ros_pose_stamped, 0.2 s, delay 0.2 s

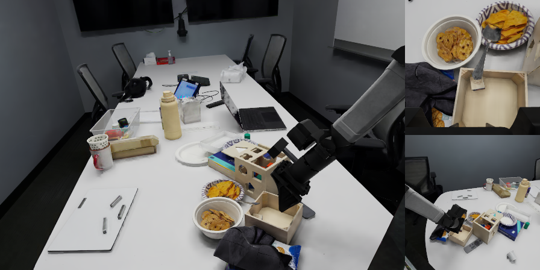R 370 -2 105, 56 30 -77, 26 -95 -18, 38. Camera 82 549 618, 67 -61 -42, -70 -71 -8
pose: {position: {x: 0.3702, y: -0.0016, z: 0.1054}, orientation: {x: -0.936, y: -0.099, z: -0.314, w: 0.127}}
gripper: {position: 0.0383}

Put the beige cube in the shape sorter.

pose: {position: {x: 0.3700, y: 0.0037, z: 0.1038}, orientation: {x: -0.934, y: -0.110, z: -0.310, w: 0.135}}
gripper: {position: 0.0395}
